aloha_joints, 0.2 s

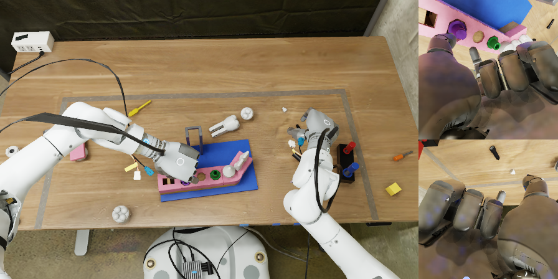R joints -54 -40 -25 -129 -67 -72 45, 550 -291 143, 30 14 -94, -58 81 -6, 35, tips -65 -142 228, -62 -188 229, -31 -146 129, -10 -149 126, 9 -156 117. L joints -10 49 76 -94 78 -63 24, 423 55 114, 26 -7 -96, -18 -98 3, 27, tips -51 146 218, -50 182 219, -20 149 122, 1 151 118, 20 157 110. Camera 107 0 1036, 42 -2 -91, -6 -100 0
[-0.173, 0.857, 1.333, -1.645, 1.367, -1.094, 0.423, 0.28, -0.051, 0.146, 0.218, -0.050, 0.182, 0.219, -0.020, 0.149, 0.122, 0.001, 0.151, 0.118, 0.020, 0.157, 0.110, -0.949, -0.706, -0.432, -2.250, -1.164, -1.248, 0.781, 0.37, -0.065, -0.142, 0.228, -0.062, -0.188, 0.229, -0.031, -0.146, 0.129, -0.010, -0.149, 0.126, 0.009, -0.156, 0.117]

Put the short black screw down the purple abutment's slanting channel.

[-0.215, 0.864, 1.391, -1.648, 1.353, -1.065, 0.437, 0.32, -0.051, 0.147, 0.218, -0.049, 0.182, 0.219, -0.020, 0.149, 0.122, 0.001, 0.151, 0.118, 0.020, 0.157, 0.110, -0.987, -0.442, -0.332, -2.089, -1.224, -1.264, 0.610, 0.35, -0.065, -0.142, 0.228, -0.062, -0.188, 0.229, -0.031, -0.146, 0.129, -0.010, -0.149, 0.126, 0.009, -0.156, 0.117]
